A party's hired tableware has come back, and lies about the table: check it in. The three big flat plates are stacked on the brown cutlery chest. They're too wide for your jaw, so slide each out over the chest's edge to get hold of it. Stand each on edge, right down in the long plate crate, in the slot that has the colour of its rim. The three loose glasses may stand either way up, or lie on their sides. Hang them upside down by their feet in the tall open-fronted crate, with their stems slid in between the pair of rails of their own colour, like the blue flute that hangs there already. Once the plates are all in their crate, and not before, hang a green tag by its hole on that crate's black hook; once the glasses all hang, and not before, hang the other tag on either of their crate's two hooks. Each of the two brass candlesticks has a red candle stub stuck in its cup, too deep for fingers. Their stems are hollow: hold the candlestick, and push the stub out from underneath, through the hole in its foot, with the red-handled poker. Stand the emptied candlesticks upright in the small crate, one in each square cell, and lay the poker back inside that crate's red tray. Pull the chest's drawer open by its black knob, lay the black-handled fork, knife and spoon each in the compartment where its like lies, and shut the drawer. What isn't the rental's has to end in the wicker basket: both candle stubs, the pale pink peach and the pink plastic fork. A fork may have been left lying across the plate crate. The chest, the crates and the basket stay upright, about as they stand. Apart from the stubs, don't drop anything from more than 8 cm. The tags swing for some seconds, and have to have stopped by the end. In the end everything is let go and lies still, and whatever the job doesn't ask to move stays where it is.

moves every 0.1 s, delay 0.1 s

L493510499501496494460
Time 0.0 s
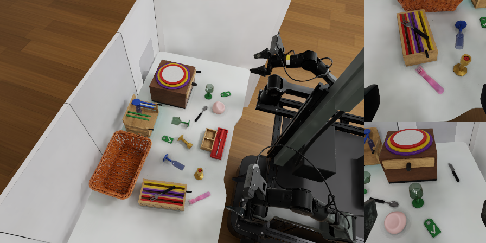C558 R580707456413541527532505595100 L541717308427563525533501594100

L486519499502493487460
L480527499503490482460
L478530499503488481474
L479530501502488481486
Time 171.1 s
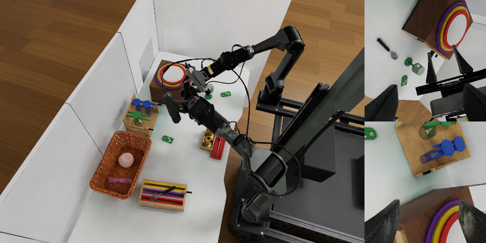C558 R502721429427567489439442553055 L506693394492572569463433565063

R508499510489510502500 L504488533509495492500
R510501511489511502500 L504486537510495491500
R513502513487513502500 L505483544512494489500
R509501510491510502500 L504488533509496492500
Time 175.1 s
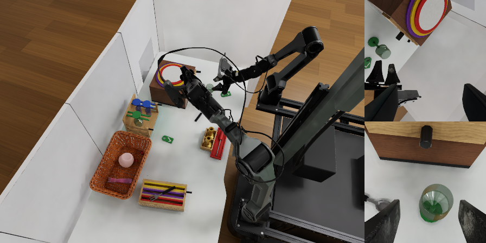C558 R539746456428568517520497598055 L507688412495561579448431551063

R507511503497506498500
R507511503497506498500
R507511503498505497500
R507511503497505497500
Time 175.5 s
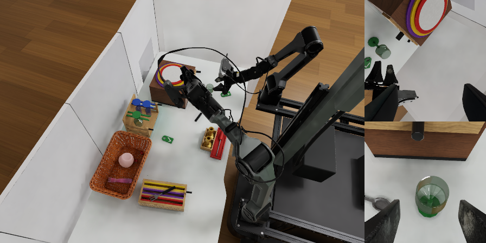C558 R541748457430568519525499597055 L507688412495561579448431551063

R505509502498503497500
R503507501498502498500
R502506500
R502506500
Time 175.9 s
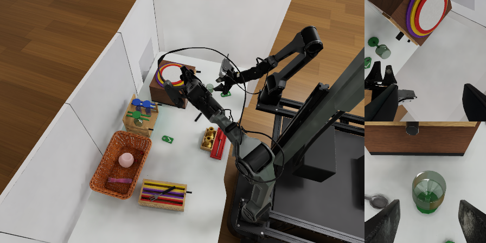C558 R542749458431569520528500596055 L507688412495561579448431551063

R502506500
R501505500
R501504500
R501502500
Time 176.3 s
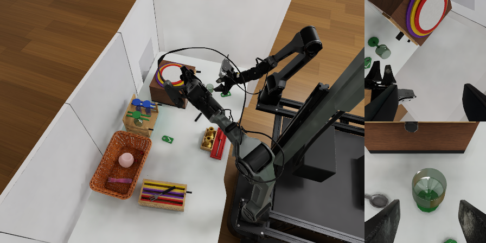C558 R542750458431570520528501596055 L507688412495561579448431551063

hold
hold
hold
R495505503500500500512
R489510506501501500512
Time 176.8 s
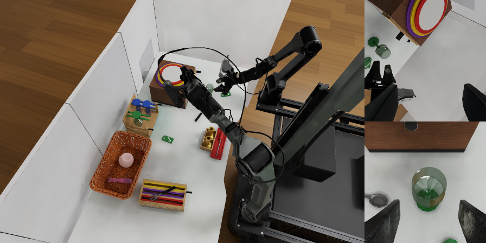C558 R542751458432571520528500596058 L507688412495561579448431551063

R485512506501501501506
R483509505
R482505504
R485500503500500503500
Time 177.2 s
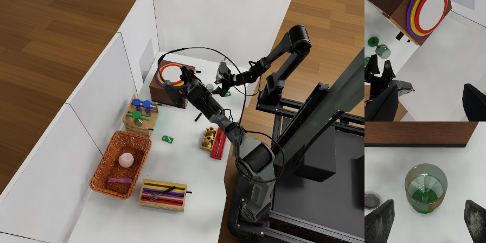C558 R540756459434572521529499596066 L507688412495561579448431551063

R487499502
R488500502
R488501503
R488501503
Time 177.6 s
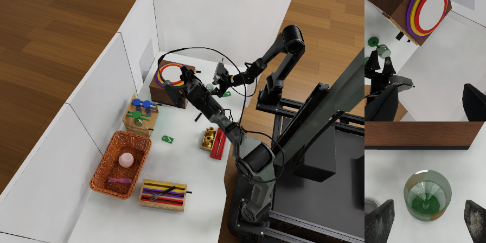C558 R537758460434572521529499596066 L507688412495561579448431551063

R488500502
R488500502500500503500
R490498502500500503500
R492496502
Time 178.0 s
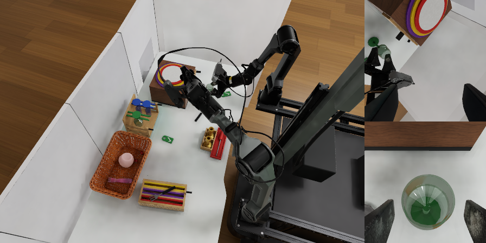C558 R536760460434572521529499596066 L507688412495561579448431551063

R494495501
R494494501
R494495501
R494495501
R495495501
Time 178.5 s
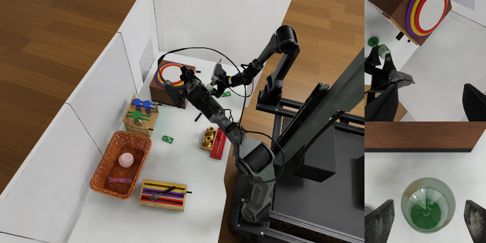C558 R535760460433572521529499596066 L507688412495561579448431551063

R497497500
R499498500
hold
hold
R500499500500500500460
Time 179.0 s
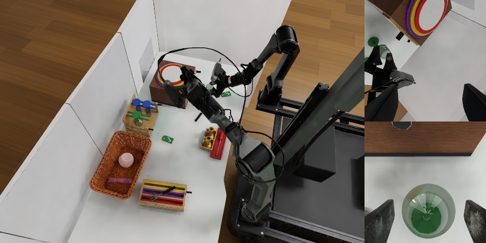C558 R534760461432571521529500596066 L507688412495561579448431551063

R499499500500500500460
R500499500500500500460
R500500500500500500460
R500500500500500500460
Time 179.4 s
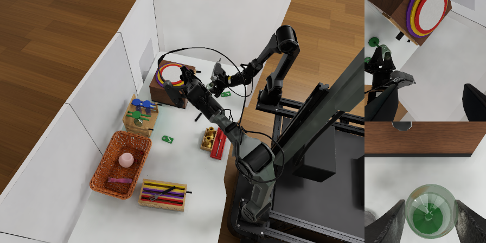C558 R534759461432571521529500596045 L507688412495561579448431551063

R500500500500500500460
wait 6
R500486500499500500490
R501472501498501500490
R499467498493503501490
